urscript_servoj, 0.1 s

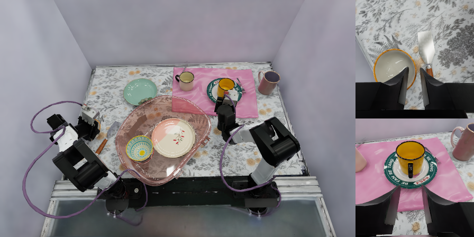R joints 27 97 33 52 40 8, 410 -207 103, 97 -21 -15, -22 -98 1, 42. L joints 44 80 48 -35 46 68, 275 436 85, 70 -31 -64, -50 -86 -12, 24. Camera -183 16 952, 51 2 -86, 0 -100 -3
servoj([0.4787, 1.6948, 0.5675, 0.9035, 0.6928, 0.1436]) # right
rq_move(138) # right
servoj([0.7733, 1.3948, 0.8329, -0.6071, 0.7968, 1.1852]) # left
rq_move(187) # left

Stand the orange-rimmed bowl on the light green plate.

rq_move(137) # right
servoj([0.7747, 1.4240, 0.7719, -0.5244, 0.7804, 1.1937]) # left
rq_move(188) # left
